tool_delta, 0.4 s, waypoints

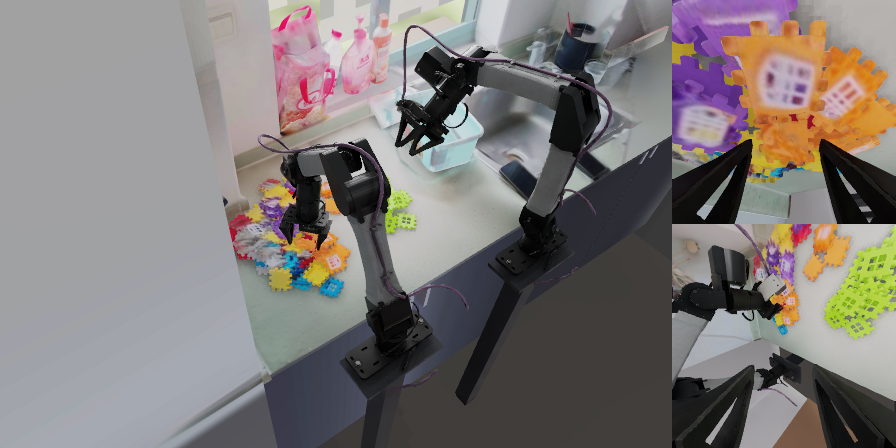R 176 832 948, -60 72 -36, 62 70 35, 59. L -68 1057 838, -8 98 -20, 98 4 -21, 68. Camera 1093, 1 76 65, 100 -1 0

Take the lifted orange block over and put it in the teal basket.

R500501500499500500501 L500500497501499499501
